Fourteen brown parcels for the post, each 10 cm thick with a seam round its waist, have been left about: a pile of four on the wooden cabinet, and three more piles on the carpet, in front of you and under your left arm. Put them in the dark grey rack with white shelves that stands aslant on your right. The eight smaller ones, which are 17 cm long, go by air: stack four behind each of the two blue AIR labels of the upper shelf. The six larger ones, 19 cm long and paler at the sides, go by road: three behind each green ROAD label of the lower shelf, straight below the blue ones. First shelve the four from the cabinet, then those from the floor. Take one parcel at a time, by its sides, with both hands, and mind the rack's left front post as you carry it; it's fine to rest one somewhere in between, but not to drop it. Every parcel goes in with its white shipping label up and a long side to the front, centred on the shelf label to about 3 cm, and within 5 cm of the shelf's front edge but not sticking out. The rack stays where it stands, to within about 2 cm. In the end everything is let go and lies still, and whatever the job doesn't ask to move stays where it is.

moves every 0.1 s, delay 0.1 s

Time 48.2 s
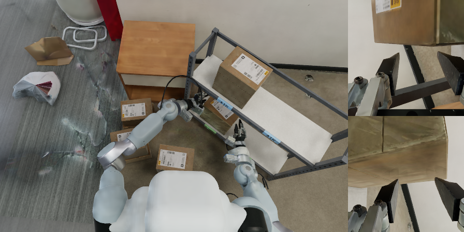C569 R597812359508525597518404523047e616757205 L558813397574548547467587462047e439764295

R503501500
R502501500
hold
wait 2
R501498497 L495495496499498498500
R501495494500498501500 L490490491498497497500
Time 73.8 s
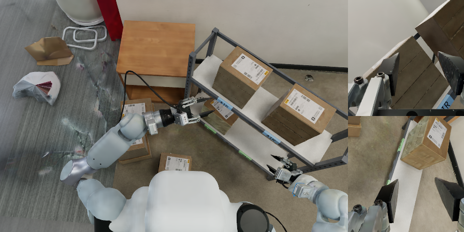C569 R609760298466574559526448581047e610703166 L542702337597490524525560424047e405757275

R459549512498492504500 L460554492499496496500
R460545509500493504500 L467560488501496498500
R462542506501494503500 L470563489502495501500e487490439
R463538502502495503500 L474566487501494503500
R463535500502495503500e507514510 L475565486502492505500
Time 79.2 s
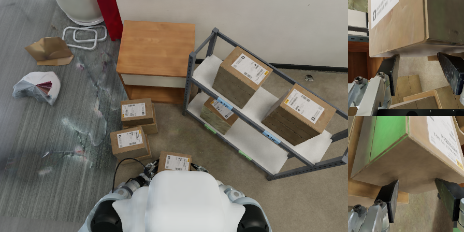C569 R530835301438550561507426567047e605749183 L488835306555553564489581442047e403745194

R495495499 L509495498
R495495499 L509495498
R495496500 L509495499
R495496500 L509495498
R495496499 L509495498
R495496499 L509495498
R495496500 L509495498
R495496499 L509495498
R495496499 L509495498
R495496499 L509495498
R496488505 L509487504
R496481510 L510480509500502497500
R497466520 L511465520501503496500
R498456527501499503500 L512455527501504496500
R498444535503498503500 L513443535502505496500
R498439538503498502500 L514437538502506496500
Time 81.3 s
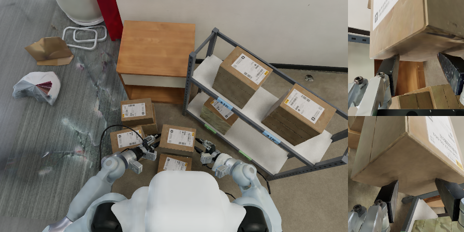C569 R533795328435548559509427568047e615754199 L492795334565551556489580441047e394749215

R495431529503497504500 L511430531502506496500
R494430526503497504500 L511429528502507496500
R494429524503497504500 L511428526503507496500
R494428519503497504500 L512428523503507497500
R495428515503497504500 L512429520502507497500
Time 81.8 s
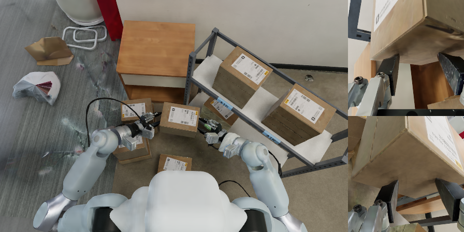C569 R535763344432543559512427567047e622758220 L494762351571548551487580442047e390752240

R497428511503497505500 L515429515501507497500
R498429507503497505500 L516430511501507497500
R500430503503497504500 L519430508501508497500
R503431501502498504500 L521432505501508497500
R506433498502499504500 L524433502501508498500
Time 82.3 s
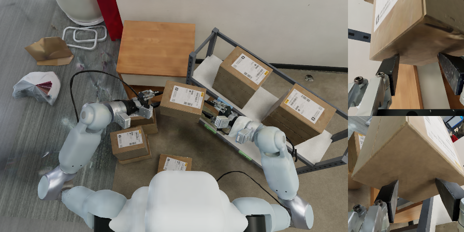C569 R538729350429537559516426565047e628755242 L497729360576546545484581443047e392746269

R508435496502499504500 L527434501501508498500
R512437495502501503500 L531436500501509499500e510460556
R515438495502502503500 L535437500500509499500e510452553
R520442496501503503500e521463513 L541441502500509500500
R526445498501504502500e524458504 L547443505501510501500
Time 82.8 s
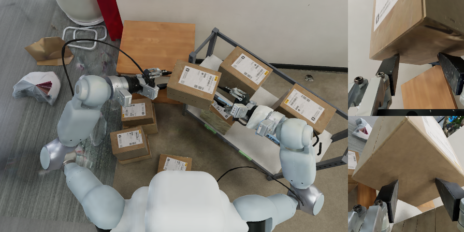C569 R545699351429532563522426563047e634745256 L505700364580546539480581445047e397731295

R533456504501506501500 L555454509501510502500e532450548
R537466508501507501500 L559463513501509502500e532449540
R541480512500508501500e513479483 L564479518501509503500
R545488516500508501500e512482478 L568487522501508503500
R546499520499508501500 L568497523501507503500e546468527
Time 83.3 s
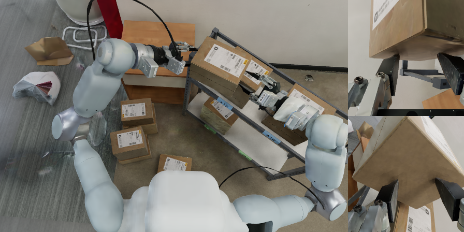C569 R567678355439529574533425557047e643729253 L531679377581549532471582450047e416707318

R545504522499508501500 L567500522501507503500e544469521
R538507519499506500500 L559504517501507503500
R532507516499505500500e503496489 L552504513501506502500
R522506511499504501500e503495489 L541502505500505501500
R516505508 L533501500500504501500e518483504
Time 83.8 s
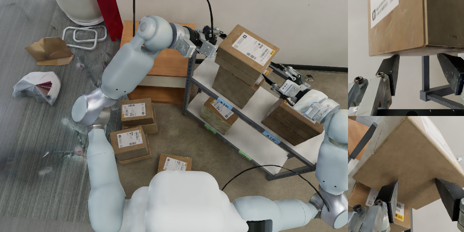C569 R589680365450530581541425553047e644727248 L556681391580552529464581454047e435697327

R507507503 L523503494501504500500e505487501
R501511500 L516507489501504500500
R496512499 L511507487500504499500
R496509498 L511505486500503499500
R497505497e500501494 L510501487500503499500
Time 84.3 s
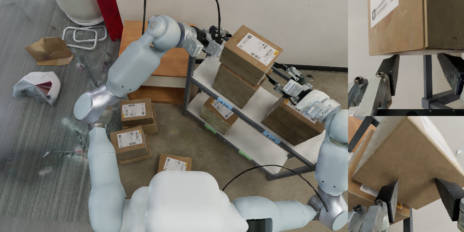C569 R593684367451530582542426552047e644729246 L560685394580553529463581455047e437694327

R498503497e501499493 L509499488500504499500e498494499
R502502494 L505497492500504499500e496492499
R506501491 L500496496
R508500490 L495497502
R510498491 L491497507
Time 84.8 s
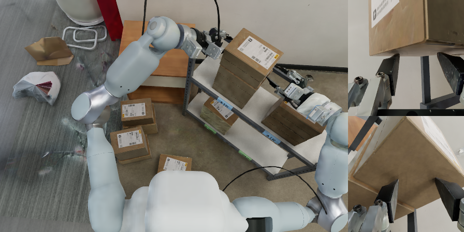C569 R594686364450530581541426553047e643731243 L561686392581553525461581456047e436693327

R507499495e501499493 L492497507
R504500499e502497494 L496497503
R503500501 L499497501
R502499500 L499497501
R502499500 L499497501
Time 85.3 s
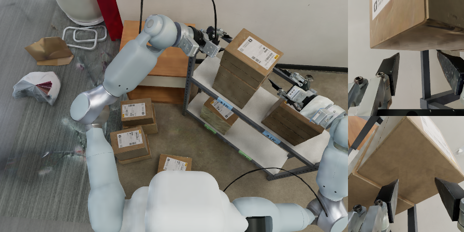C569 R596685362450530581541426553047e643732242 L559686394581552526461581456047e435693327

L499497501
L500498501
hold
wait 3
R496504492 L495508496
R491508484500498500500 L489515493501500499500
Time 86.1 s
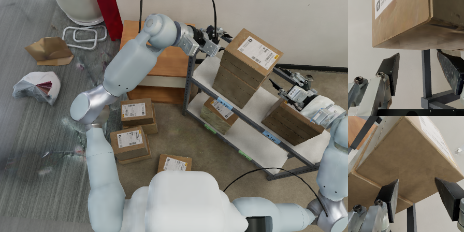C569 R596685362450530581542426553047e643732241 L558685394581552526462581456047e433694326

R481514473500495499500 L480530487502500498500
R475518465500494499500e489521481 L475540480502501497500
R468524461500492499500e487522474 L473550473502501496500
R465531460499492498500 L473555469502501496500
R464536465498492498500 L476559464502501497500
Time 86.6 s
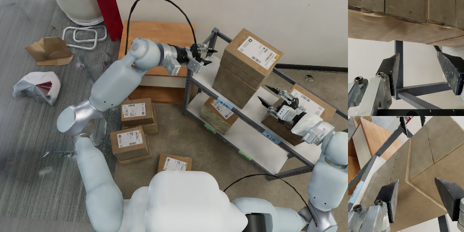C569 R585695346442531576536427558047e637742234 L546702387584546528468585458047e417709318

R463537471498491498500e486515470 L479558463502501496500
R466542478497492499500e490506466 L483559461502502495500e467542456
R470548484495493498500 L485561462501501496500e472538454
R472553489495492498500 L490561461499500496500
R473555493495492498500 L492560461499500495500
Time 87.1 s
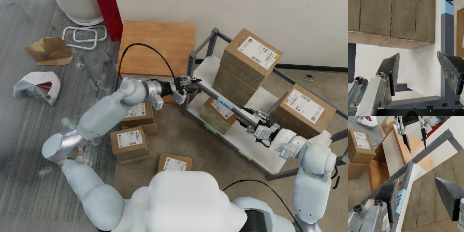C569 R569714336434536566526429566047e630750221 L535729373587539530474589462047e399728299

R475558495494494499500e499492476 L493562459499500495500
R477559495494495499500e502488478 L494563458498499496500
R479563492493495498500 L495561456498499496500
R480562491494496498500 L494560455498499496500e489514458
R482561488494497498500 L492560455497499496500e491512459
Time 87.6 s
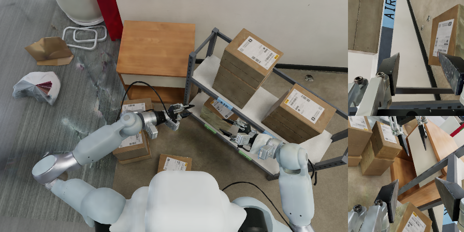C569 R557747333430546554516436575047e627749210 L530760354589530534484591462047e388736276

R482561485494498498500 L491558456497498496500
R483561482495499498500 L487558456497498497500
R483560480496499499500 L485558455497498497500
R485559477496499499500 L481559458497497498500
R486559476496500498500 L478559457497498499500
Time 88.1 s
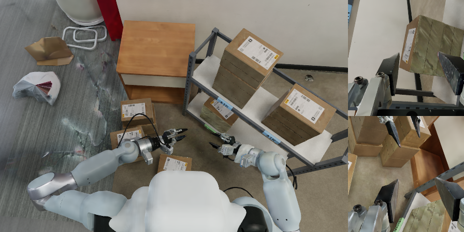C569 R550776327431553549511440580047e621750201 L524785336590524537492592461047e383739260

R486557474496501498500 L473557458497498499500
R486555472497501499500 L470556460498498499500e498501476
R488554470497501499500 L465555461498498501500e498500478
R489554469497501499500 L461553464498498501500
R489552468497501499500 L457549465
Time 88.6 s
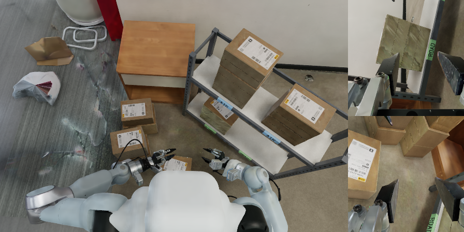C569 R544808313435559548510444582047e611750189 L509813315589521540497591459047e382739248

R490551467497501499500 L454550465498499503500
R491547468498501499500 L453546467498499504500
R492545469498501499500 L455541466498499503500
R493537474 L461534471498499503500
R494530478499501500500 L467529474498500503500
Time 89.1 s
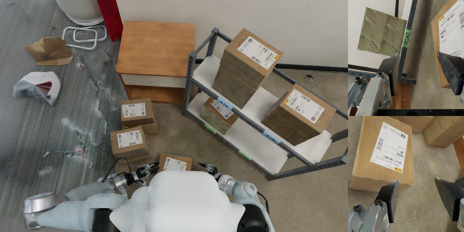C569 R540832298437562547509446584047e602748181 L487833300588524542495591459047e381738243

R495521485 L477519481499500502500
R495514488499501500500 L484515486
R497506495e502498500 L494507491
R498501498e504499501 L498503495
L501500496
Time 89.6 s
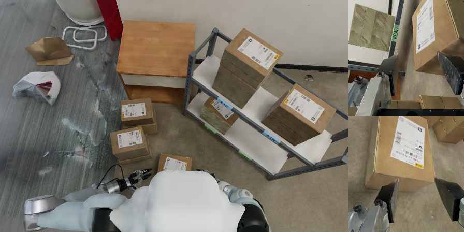C569 R539841292439563547510447584047e599748178 L478841295587527542493590458047e381738241

L501500496
L501500496
L501500496
L501500497
hold
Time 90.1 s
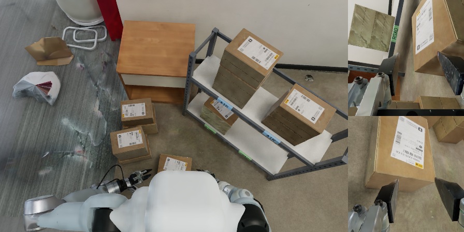C569 R539841292439563547510447584047e600748179 L478841294587527542493590458047e381738241

hold
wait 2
R499507503 L500507503
R500515505 L501515505
R502527509 L500527511
R503535512 L499535514
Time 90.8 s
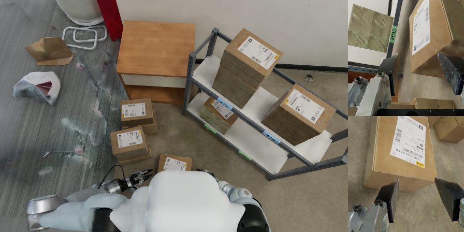C569 R538844293438563547511447584047e599751181 L479845294587526541493590457047e383742241

R502537513 L499537515
R500536512 L500537514500499502500
R497530509e500516520 L502531512
R496524508e502513518 L503524510
R494517505 L505516507
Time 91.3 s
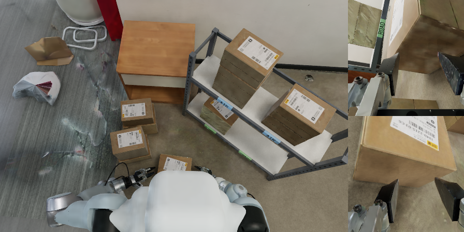C569 R538859299438562548511447584047e597760189 L481860299587526542493590457047e393755244

R492511504 L508511504
R490506502 L510506502
R490503502 L510502501
R490501501 L509499502
R490499501 L511498502
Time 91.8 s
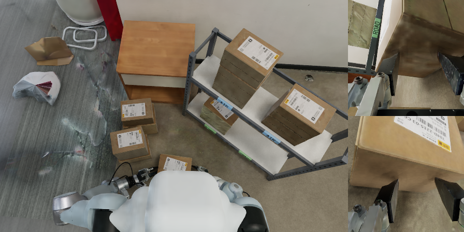C569 R533864301439563547511447584047e595763192 L485865301586528542492590457047e397759244

R491492500e503498500 L510492501
R491485499e506496498 L509486500
R491478499 L508478500
R491475499 L508475500
R493482501 L510481500
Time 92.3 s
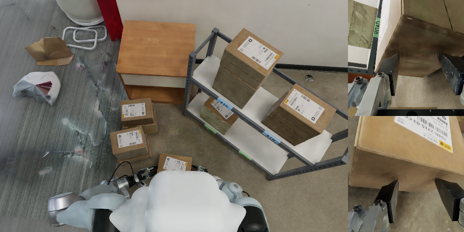C569 R533860301440564547510448585047e596762191 L485860301586529542491590457047e394756244

R494491501 L510490500
R493495500 L509495500
R493495499 L509495500
R493495499 L509495500
R493496499 L509495500
R493496500 L509495500
R493496500 L509495500
R493496500 L509495500
R493496500 L509495500
R493496500 L509495500
R493496500 L509495500
R493496500 L509495500
R500492501500501501500 L516491503501502498500
R507488502500503501500 L523488506501503498500
R520481504501505499500 L536480513501505498500
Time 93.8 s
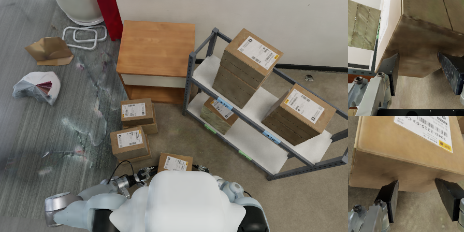C569 R535857301441565548512448584047e597759189 L487858301586529541490590457047e392754244

R530476504500508498500 L546475517501506499500
R541471505500510498500 L558468519501506499500
R548469504500510497500 L565466518501506499500
R553470503500510495500 L570464514501505498500
R553470501500510495500 L570464512502504498500
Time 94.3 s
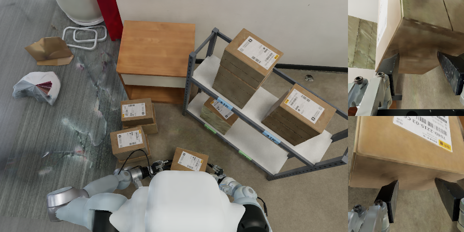C569 R557847302454569556523448582047e601749181 L510848309589532534484589458047e394756249

R553471498500510495500 L571466508502503499500
R553471498499510495500 L571466506501503499500e524522503
R553472497499510494500 L571466504501503499500e527524504
R552471498499510494500 L569466505502502499500
R551473499498511495500e503479490 L569468506502503500500
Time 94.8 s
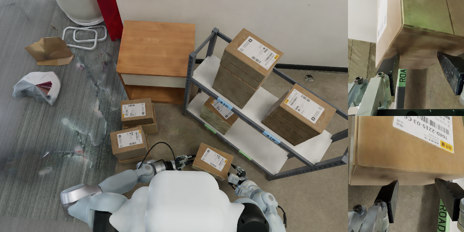C569 R585836299473575561533448579047e603737173 L539837313589534531479589460047e403764252

R551474502498511495500e503483493 L569469507502503500500
R550477507498510494500 L569472511502502501500
R550479511498510494500 L568476515502502501500
R546485520499510496500 L564483523503500502500
R543492527499509496500 L560491529503498503500e558515521
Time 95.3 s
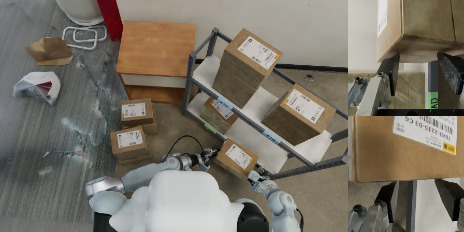C569 R618825299497581559546449573047e605731171 L574826321587538531474590464047e426776261

R539502535499507497500 L554501533503497503500e558510521
R532508540499506498500 L548509538503495503500
R523513537499505499500 L538514535502496503500
R517514533500503499500 L532515528501497502500
R509511525500501500500 L523512520501498502500
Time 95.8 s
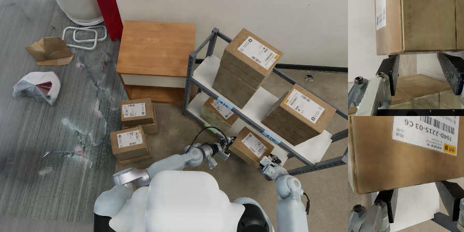C569 R639829313510582556552448567047e614741184 L596829339581541541471590466047e452779271

R506508519500501500500 L519508512501499501500e521494517
R500508511 L513507504e511494515
R496509506 L509508497
R495509504 L507508494
R495507504 L507505494
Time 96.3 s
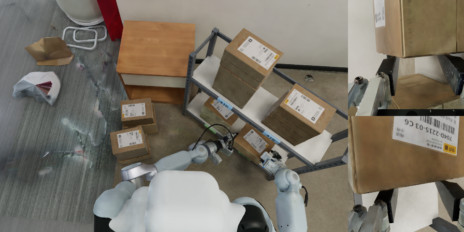C569 R642835318512583555554448567047e617746191 L601836346579542544470590467047e460778276

R496503503 L506502494
R496501503 L505501494e499496508
R501500500 L500500497e495495511
R505499497 L495500500
R503499490 L490500497
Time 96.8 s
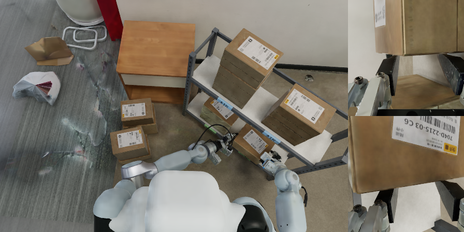C569 R643837318511582555553448567047e616746191 L600837345580542543471590467047e460777278

R500499485 L486499494
R492500486 L488500489
R489498490 L492500485
R489498498 L502499487e496499501
R491499504 L508500491e503498505
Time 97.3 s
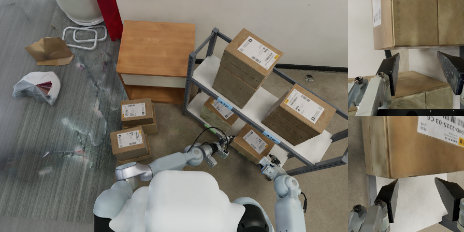C569 R640837313511583555553448567047e614744187 L595837341580542543471590467047e454777277

R494499507 L509498498
R497499508 L508498502
R501498512 L512498506
R505498515 L515497509
R505498515 L514497508
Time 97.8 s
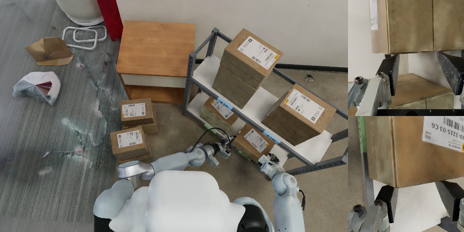C569 R640837315512583555553448567047e614746188 L598838342580542543470590467047e456776279

R504498514 L513497507
R505498507 L505497506e503495511
R506498500 L498497505e496495511
R508498495 L493497506
R512499493 L491498508
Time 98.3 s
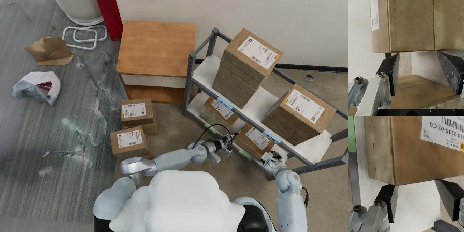C569 R643836318511582556553448567047e616746191 L600837346580542542471590467047e459775283

R508500495 L493499507
R504500498 L497498505
L500497503
L500498503
L499499503
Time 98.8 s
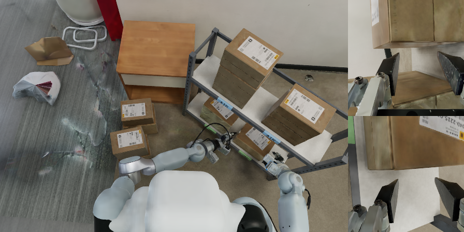C569 R645837316511582556553448567047e616745190 L598837347580542542471590467047e457774284

L499499503
L499499502
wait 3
R497496496501499500500 L495495498499498499500
R493491493502498500500 L491490495497496499500
R485484488503496500500 L483482488494492497500
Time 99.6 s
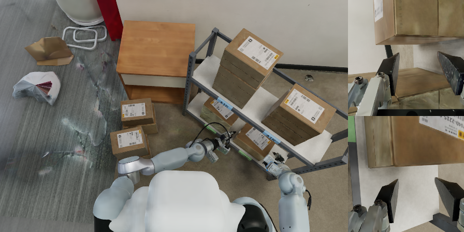C569 R645835315511582556552447567047e616744188 L596836348579542544472589465047e455774282

R479479486504495500500 L478473484492490495500
R470475484505493500500 L469464483490487494500
R463472485506491500500 L462455486488484493500
R458474489506490500500 L458451489487484491500
R456476493506489501500 L456450494487484490500
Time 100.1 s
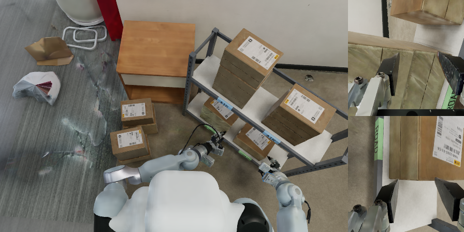C569 R633826309504578562545443568047e610737178 L581824343571546553486584447047e441777273

R453480497506489501500 L452453500488485490500
R453485500506490501500 L451454503488486489500
R449489503506489502500 L447458506489486489500e478500459
R450491505506489502500 L447459508491487488500e483501455
R449493507506489503500 L444465508492488488500
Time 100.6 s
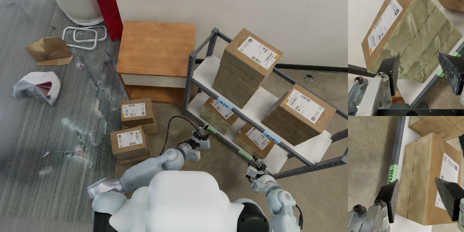C569 R608817308489570570531435569047e605731171 L552800345563548561519567428047e425776256

R448494508506489503500 L441467510493488488500
R448495510507489503500 L440470508495489489500e481491455
R446495511507488503500 L439472506498490490500e483489451
R444495510506488503500 L436478501501491491500
R443494511507488503500 L434482500503491492500
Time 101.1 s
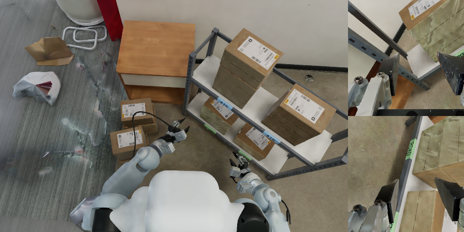C569 R582815313471562573519429567047e606734173 L522785350560541568546553428047e414771234

R441493511508487504500 L433489494505491494500
R440494510507487504500 L433491490508492495500
R440495508507487504500 L436498483509493498500
R439493508508486504500 L437501481509494501500
R438493507508486504500 L442506474510495504500
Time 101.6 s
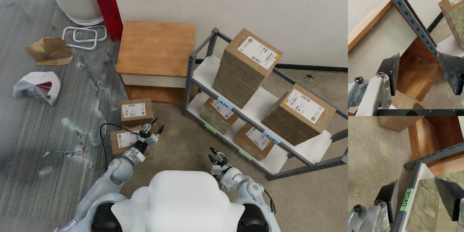C569 R555812318453551572509422561047e607743179 L491777348554525580559556442047e401755210

R435492507508486504500 L442508470512495507500e498455454
R433492505508486504500 L445515463511496511500
R433491504509486504500 L444518461511496514500
R435491502509486504500 L446523459510498516500
R438491500508487504500 L446527458510498519500
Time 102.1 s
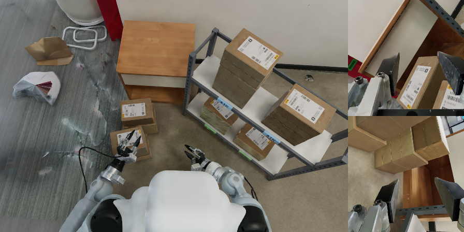C569 R518808321431536562498413548047e604758192 L461779331547510588551578464047e399731188

R442492498508489503500 L447530459510498520500
R443491496508489503500 L447533460509498520500
R447491495507490503500e492518526 L449536465508498520500
R452492495506491502500e494516526 L452537467507498520500
R461495495505492501500 L461532474506499516500e496501503
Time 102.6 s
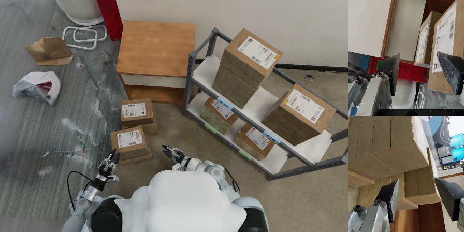C569 R490804320418525551493407535047e597769204 L436792313543507590518597484047e406725178

R467494496504494502500 L467528480505499513500e493503507
R477495497503496502500 L479522486503500509500
R483496497502497501500 L485518490501499506500
R492498499e503502509 L493509495501499503500
R496498500e505500507 L497505497
